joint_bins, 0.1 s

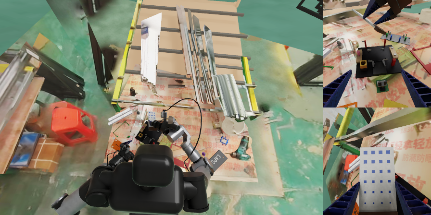R joints -29 -24 29 -104 -39 53 -51, 451 24 168, 55 60 -58, 22 -77 -60, 71. L joints 31 50 -27 -131 -24 6 46, 257 134 155, 75 -54 -39, -58 -82 2, 103. Camera 10 -49 1379, 42 1 -91, 5 -100 1

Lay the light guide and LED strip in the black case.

118 124 136 130 127 137 118 146 128 128 128 128 128 128 128 255
